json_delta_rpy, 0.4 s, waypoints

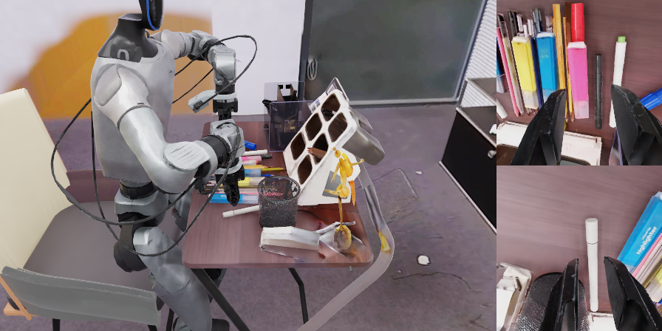R 198 -96 52, 5 7 -100, -31 95 5, 19. L 158 120 92, -1 -18 -98, -17 97 -18, 34. Camera 295 -835 654, -7 82 -57, 100 8 -1

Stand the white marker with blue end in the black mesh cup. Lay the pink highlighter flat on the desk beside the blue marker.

{"right": {"position": {"x": 8.2, "y": 3.3, "z": 1.1}, "rotation": {"roll": -1.6, "pitch": -3.7, "yaw": 4.1}}, "left": {"position": {"x": 0.5, "y": -5.5, "z": -2.9}, "rotation": {"roll": 2.8, "pitch": -0.7, "yaw": -3.3}, "grip": 0.40}}
